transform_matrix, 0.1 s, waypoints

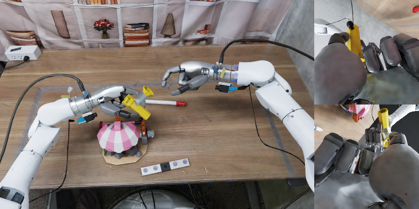R 507 -86 272, -53 76 -38, -85 -47 26, 40, tips -50 -139 234, -49 -190 235, -14 -138 140, 5 -143 133, 21 -150 124. L 459 18 227, -52 -76 -40, 82 -57 0, 24, tips -65 151 220, -65 186 220, -32 150 130, -10 154 129, 2 168 110. Camera 34 -9 875, 57 -4 -82, -7 -100 0
right matrix: -0.021 -0.847 -0.532 0.507 -0.455 -0.465 0.759 -0.086 -0.890 0.258 -0.375 0.272; gripper: 0.040; thumb: -0.050 -0.139 0.234; index: -0.049 -0.190 0.235; middle: -0.014 -0.138 0.140; ring: 0.005 -0.143 0.133; little: 0.021 -0.150 0.124
left matrix: 0.227 0.824 -0.519 0.459 0.327 -0.567 -0.756 0.018 -0.917 0.001 -0.398 0.227; gripper: 0.024; thumb: -0.065 0.151 0.220; index: -0.065 0.186 0.220; middle: -0.032 0.150 0.130; ring: -0.010 0.154 0.129; little: 0.002 0.168 0.110

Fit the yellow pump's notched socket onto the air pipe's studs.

right matrix: -0.181 -0.795 -0.579 0.503 -0.406 -0.476 0.780 -0.083 -0.896 0.376 -0.236 0.253; gripper: 0.042; thumb: -0.050 -0.140 0.234; index: -0.049 -0.189 0.235
left matrix: 0.226 0.824 -0.519 0.460 0.329 -0.566 -0.756 0.018 -0.917 0.000 -0.399 0.227; gripper: 0.017
